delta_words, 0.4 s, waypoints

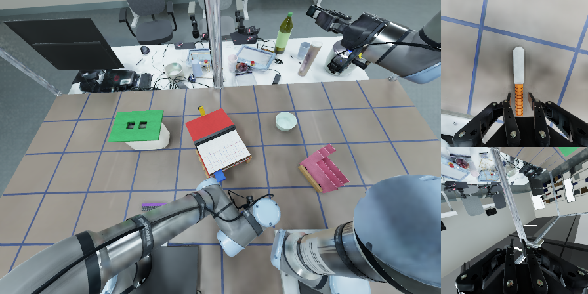R 255 242 529, -65 -2 76, -72 -30 -63, 22. L 111 781 16, 1 100 0, -26 0 97, 44. Camera 810, -4 91 42, 100 5 0

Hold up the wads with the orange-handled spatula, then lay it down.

R right 0 tipaway 0 open 1 L left 1 down 9 near 1 tipaway 0 close 1
